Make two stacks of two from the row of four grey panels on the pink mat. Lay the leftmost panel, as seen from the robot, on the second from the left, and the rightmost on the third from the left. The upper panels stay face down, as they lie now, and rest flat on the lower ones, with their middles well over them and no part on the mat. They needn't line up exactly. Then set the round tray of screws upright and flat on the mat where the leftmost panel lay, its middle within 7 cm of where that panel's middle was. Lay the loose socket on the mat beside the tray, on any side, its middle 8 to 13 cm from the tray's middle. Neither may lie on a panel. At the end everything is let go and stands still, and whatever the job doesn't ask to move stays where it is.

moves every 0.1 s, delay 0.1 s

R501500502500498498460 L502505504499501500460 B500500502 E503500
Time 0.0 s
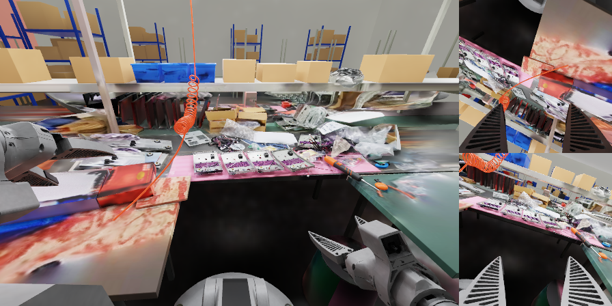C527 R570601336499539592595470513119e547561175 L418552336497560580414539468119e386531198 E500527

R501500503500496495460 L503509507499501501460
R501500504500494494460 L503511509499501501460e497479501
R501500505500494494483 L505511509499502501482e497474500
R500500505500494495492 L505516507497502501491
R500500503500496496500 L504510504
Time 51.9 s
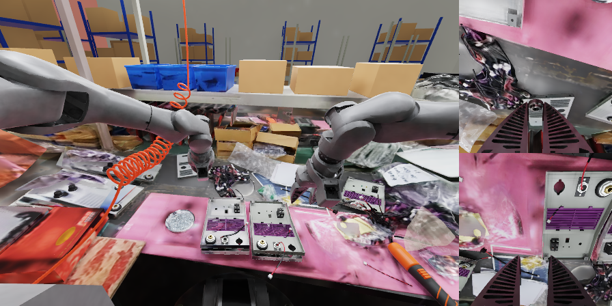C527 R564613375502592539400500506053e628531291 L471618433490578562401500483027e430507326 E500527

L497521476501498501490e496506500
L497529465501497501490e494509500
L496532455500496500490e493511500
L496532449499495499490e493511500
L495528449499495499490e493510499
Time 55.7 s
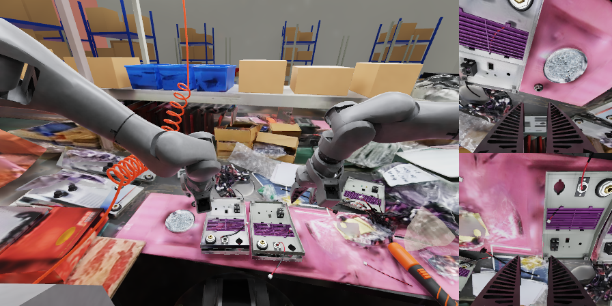C527 R564613375502592539400500506053e628531291 L472615389483578560404500473044e426494321 E500527

hold
hold
hold
hold
hold
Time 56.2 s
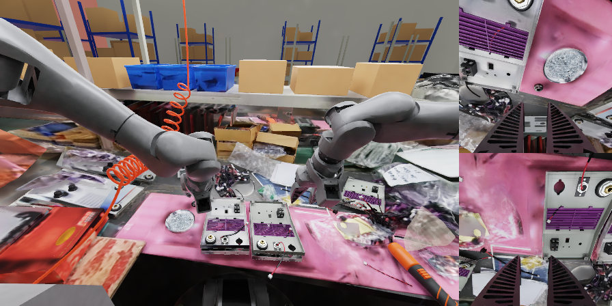C527 R564613375502592539400500506053e628531291 L472615389483578560404500473044e426494321 E500527

done
